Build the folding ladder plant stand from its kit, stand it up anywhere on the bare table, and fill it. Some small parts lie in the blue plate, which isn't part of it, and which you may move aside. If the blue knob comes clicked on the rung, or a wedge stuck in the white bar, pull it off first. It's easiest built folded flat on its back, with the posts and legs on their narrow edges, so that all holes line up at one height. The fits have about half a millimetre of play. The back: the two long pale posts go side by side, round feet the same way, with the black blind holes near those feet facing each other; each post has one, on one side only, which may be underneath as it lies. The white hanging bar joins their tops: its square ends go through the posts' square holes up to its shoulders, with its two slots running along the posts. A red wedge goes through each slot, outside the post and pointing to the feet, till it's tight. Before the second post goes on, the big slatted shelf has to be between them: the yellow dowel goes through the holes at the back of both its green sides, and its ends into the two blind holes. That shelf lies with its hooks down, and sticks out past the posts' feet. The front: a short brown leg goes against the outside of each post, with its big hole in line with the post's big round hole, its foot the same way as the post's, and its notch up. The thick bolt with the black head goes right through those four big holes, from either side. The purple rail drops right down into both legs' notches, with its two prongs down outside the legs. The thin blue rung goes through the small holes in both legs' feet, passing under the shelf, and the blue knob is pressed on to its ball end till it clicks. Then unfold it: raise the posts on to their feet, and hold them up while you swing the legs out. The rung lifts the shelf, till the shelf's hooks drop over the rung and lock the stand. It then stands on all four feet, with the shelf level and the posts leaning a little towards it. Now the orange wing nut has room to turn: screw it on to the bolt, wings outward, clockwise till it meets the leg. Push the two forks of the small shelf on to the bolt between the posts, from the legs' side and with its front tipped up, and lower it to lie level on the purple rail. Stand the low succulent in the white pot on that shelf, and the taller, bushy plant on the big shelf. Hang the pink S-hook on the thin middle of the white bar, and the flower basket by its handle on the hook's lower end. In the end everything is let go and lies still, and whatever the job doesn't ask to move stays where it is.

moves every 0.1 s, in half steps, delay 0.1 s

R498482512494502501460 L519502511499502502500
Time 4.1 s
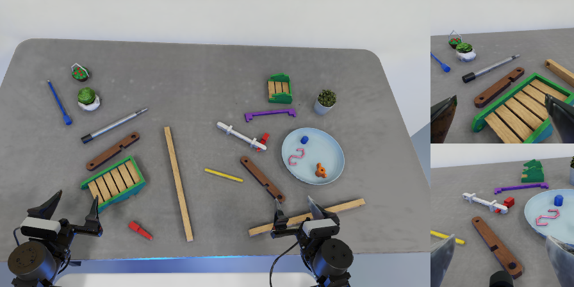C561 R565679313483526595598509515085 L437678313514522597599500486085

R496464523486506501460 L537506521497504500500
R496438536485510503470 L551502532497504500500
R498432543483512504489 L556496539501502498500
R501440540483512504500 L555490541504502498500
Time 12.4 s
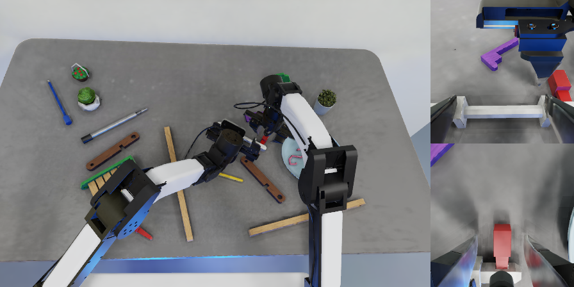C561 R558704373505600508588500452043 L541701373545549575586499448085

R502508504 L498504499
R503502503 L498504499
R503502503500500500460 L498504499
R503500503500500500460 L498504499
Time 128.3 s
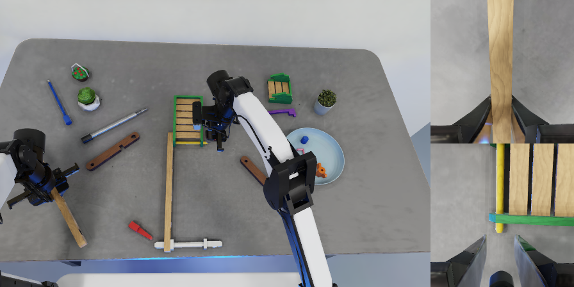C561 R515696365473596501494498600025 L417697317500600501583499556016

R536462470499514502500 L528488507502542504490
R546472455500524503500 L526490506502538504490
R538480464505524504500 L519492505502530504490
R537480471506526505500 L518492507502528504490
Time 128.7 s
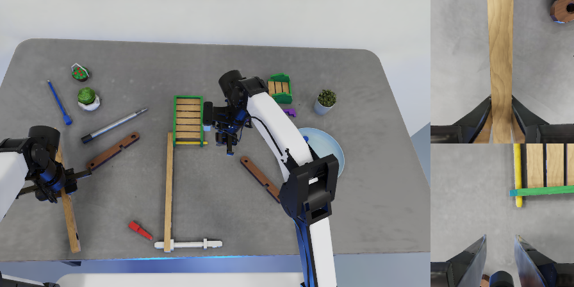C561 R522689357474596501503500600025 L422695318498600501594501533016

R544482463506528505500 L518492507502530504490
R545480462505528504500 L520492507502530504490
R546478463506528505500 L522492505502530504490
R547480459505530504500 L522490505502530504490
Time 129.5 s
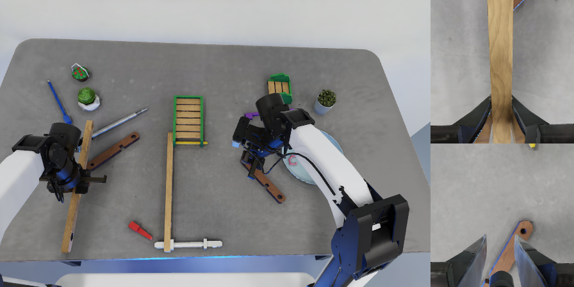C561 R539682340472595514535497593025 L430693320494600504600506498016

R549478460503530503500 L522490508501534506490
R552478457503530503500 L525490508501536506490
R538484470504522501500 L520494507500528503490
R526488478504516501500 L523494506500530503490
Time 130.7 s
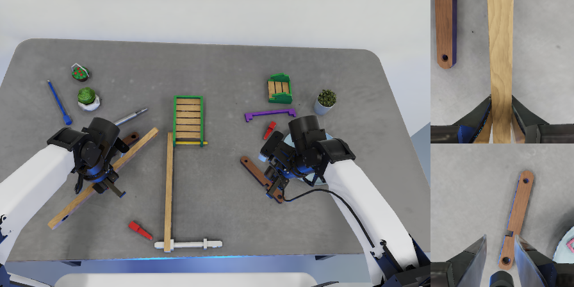C561 R552677328475594523558496581025 L444687324489599511573516434016

L534488510502544507490
R501498490503494497513 L535488508501544508490
R502498476504486493513 L534490510499544507490
R504500461505478488508 L530492507499542507490
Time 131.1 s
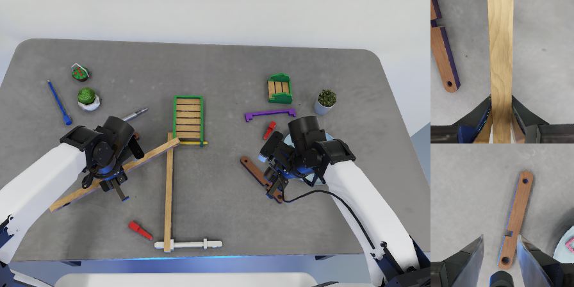C561 R552676327475594524557494582033 L450685326488598515552519417016

R505502457504474485500 L526492506501536506490
R505502460504476485500 L523492506501530506490
R503504474502486491500 L515496504500518503490
R504504477504488493500 L512498502499514502490
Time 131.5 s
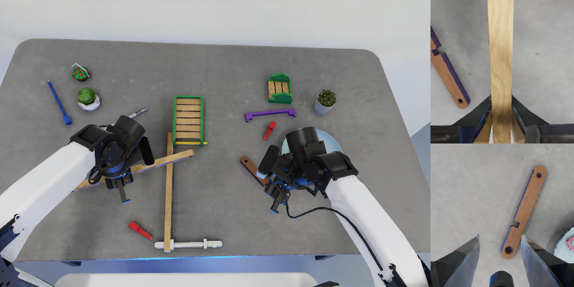C561 R552676321479595524545487589038 L454683327487598518533521408016

R502502478504488493500 L512498502499514502490
R501500480504488493500 L513498503499514502490
R503502481501488493500 L512498502499512502490
R504502480501488493500 L512498502499512502490
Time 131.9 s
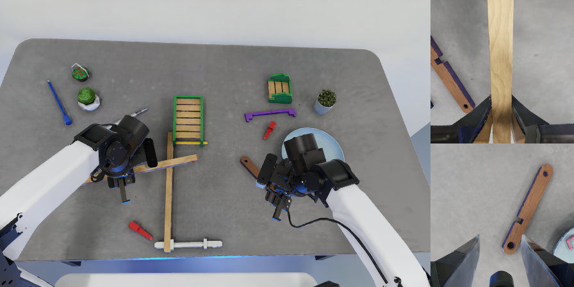C561 R552676317481595525538483591038 L456683328487597519525522406016

R504502480501490493500 L512498502500512500490
R504502480501490493500 L510498503500512500490
R502502486501492496500 L509500502500508500490
R502502491 L506500502
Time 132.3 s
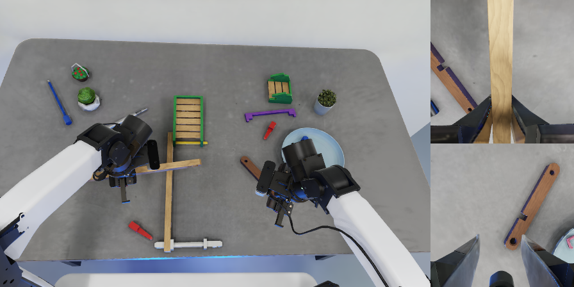C561 R553676314483595526532481593038 L457682328487597520518522404016

R501502496 L504502501
L504500501
L504500501
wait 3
R501500477502486491500 L515496504500516503490
R502500454506474484500 L528492507501532506490
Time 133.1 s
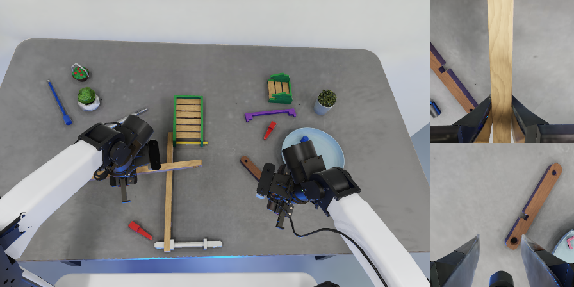C561 R553676313484595526529480593038 L458682329487597520516522404016

R501500443510466479500 L535490508501542508490
R499502445508464478500 L532490509501544511490
R497500451509464476500 L532490509501544511490
R494500454509464476500 L530488507501544511490
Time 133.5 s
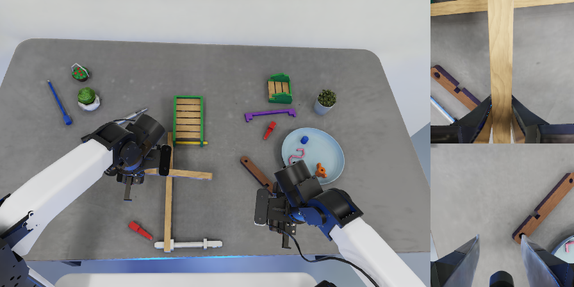C561 R552676303489595528506472596038 L464680331488596524491523403016

R492500457509464476500 L532488509501542511490
R491500458509464476500 L532490509501542511490
R487500463511464478500 L533490507500544513490
R484500469511466478500 L532490506500544513490
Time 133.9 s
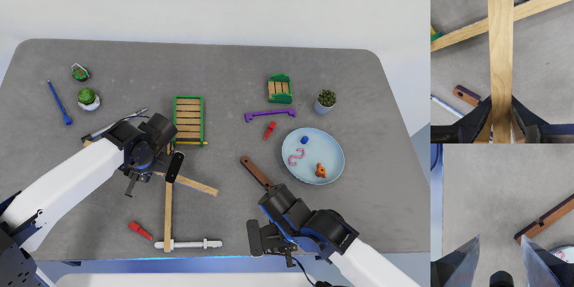C561 R550676295495594533478467592038 L470677333489595529464523409016

R481500473511466478500 L532490506501544514490
R478500476509466476500 L530490507503544513490
R473500483509466476500 L532490509503544513490
R469498487511466478500 L534488510501542514490
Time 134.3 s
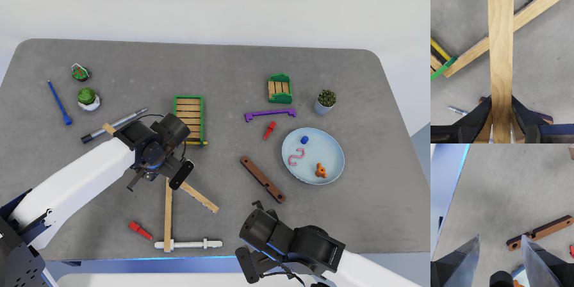C561 R546676290500593538452467581038 L477675335490594533439520423016

R464496490512466479500 L534490510501542514490
R461496494511466478500 L532490509501544514490
R456496500511466478500 L530492507501544514490
R453496503511464478500 L533490507503544515490
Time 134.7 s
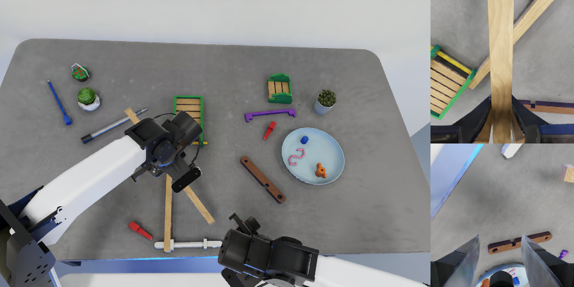C561 R539676288503590544431470566038 L484673337492593536420516442016

R448496506512464479500 L533490507503544515490
R444496511512464479500 L530490507503542515490
R442496514512462479500 L530492507503542515490
R439496517511462478500 L530492507504542517490
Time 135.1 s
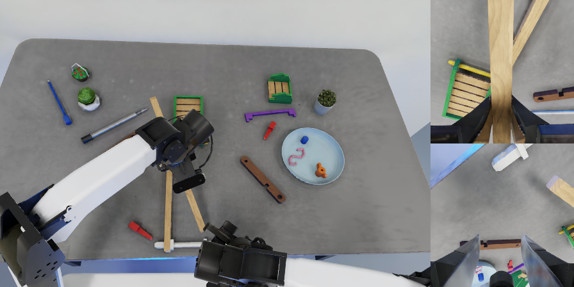C561 R529676289503586551414476546038 L491670339495591540407510466016

R435496519511462478500 L530492507503540515490
R434498520511462478500 L528492507503538515490
R435498521511462478500 L519496505503530513490
R441498521510466479500 L512498502501520511490
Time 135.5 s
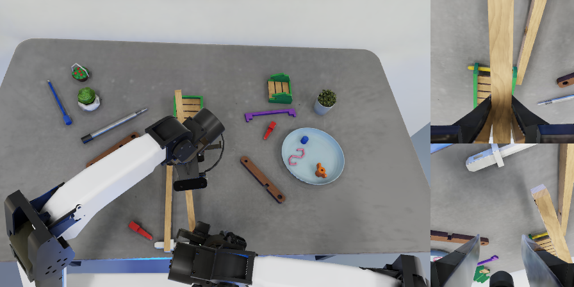C561 R517675293502582557404486523038 L497668341498590544401503489016

R455498517508474484500 L506500502501512506490
R466498513507480485500 L502502501499506504490
R470500511506482487500
R473500511506484490500
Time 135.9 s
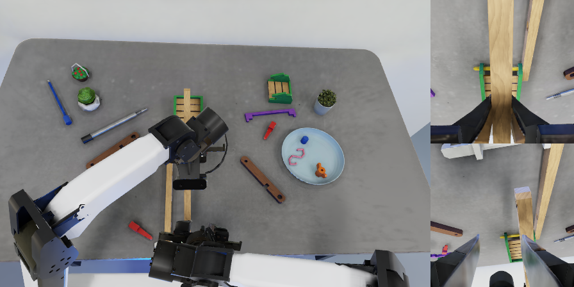C561 R509675296500580561400494507038 L498667342499590544400500496016

R477500509504488493500 L498504499
R482500509504490493500 L498504499
R491502505502494494500
R491502505502494494500
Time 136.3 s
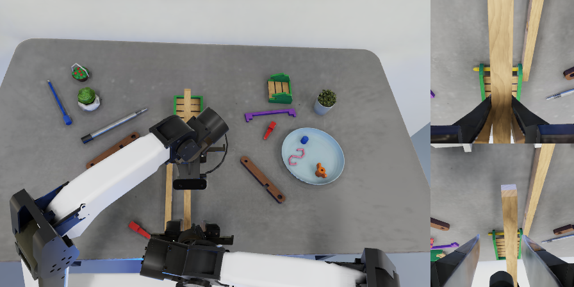C561 R505674297498578562400498500038 L498668342498590544400500497016

R486502507502494494500
R485502508504492493500
R489502507504494493500
R493502505502496494500
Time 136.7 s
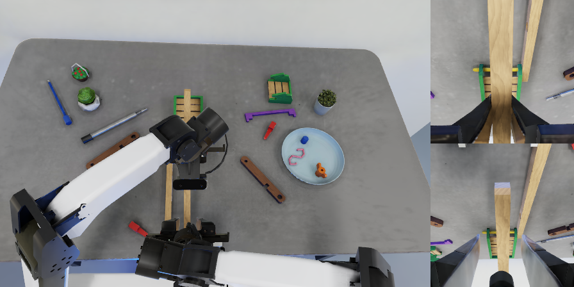C561 R502674298497578563400500496038 L498668341498590544400500497016

R497502503
hold
hold
hold
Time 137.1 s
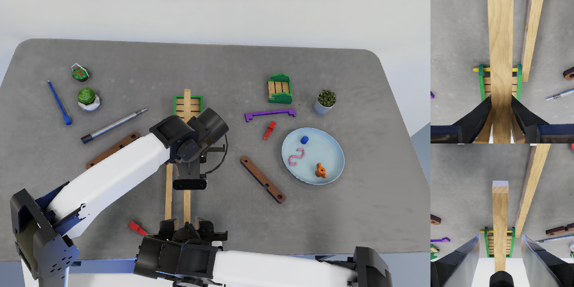C561 R502674299498577563400501494038 L498668341498590544400500497016

hold
hold
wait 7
R502514510
R500526518
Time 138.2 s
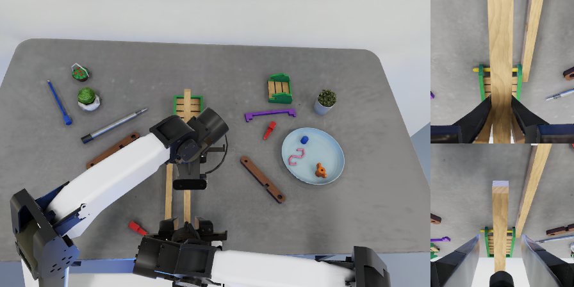C561 R502675299498577564400502494038 L498668341498590544400500497016

R499526517
R496522515
R495518512
R497518510
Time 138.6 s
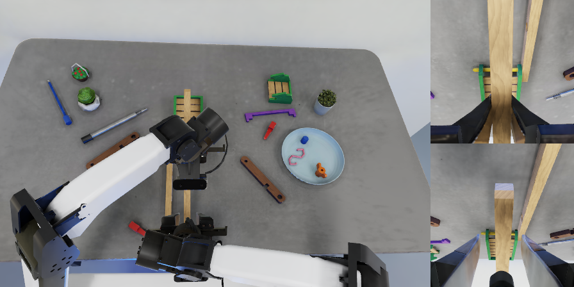C561 R502679303499577564400503495038 L498668341498590544400500497016

R496516507
R496516507
R495516506
R496516507
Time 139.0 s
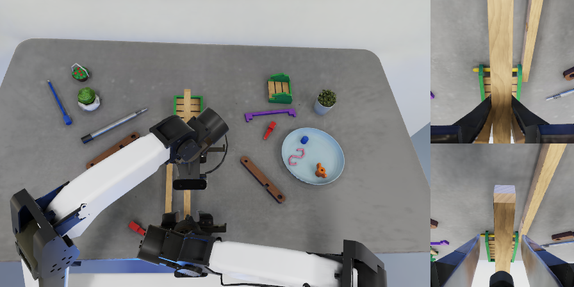C561 R502681305499577564400503495038 L498668341498590544400500497016

R496512505
R497508500
R497506497
R498504496497498503462
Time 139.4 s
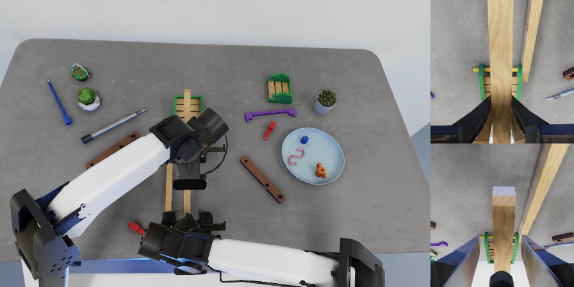C561 R502682306499577564400503495038 L498668341498590544400500497016

R497504497497498503462
R497502497497500503476
R497500497497500503485
R498500496497500503485
